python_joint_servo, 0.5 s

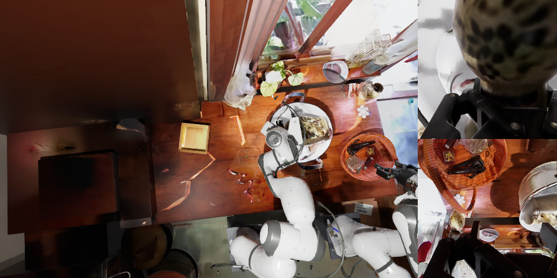R joints -3 -63 -8 -161 -2 126 -8, 346 -333 225, 47 3 -88, 1 100 4, 89. L joints -44 16 22 -125 -51 149 -74, 563 20 -17, 17 -40 -90, -99 -7 -16, 81. Camera 398 443 1401, 13 -2 -99, -12 -99 0
right.servo_j([-0.059, -1.105, -0.141, -2.814, -0.031, 2.198, -0.144])
right.gripper.move(0.089)
left.servo_j([-0.765, 0.282, 0.388, -2.183, -0.890, 2.608, -1.290])
left.gripper.move(0.081)

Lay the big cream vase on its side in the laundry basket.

left.servo_j([-0.765, 0.291, 0.388, -2.181, -0.876, 2.604, -1.292])
left.gripper.move(0.089)
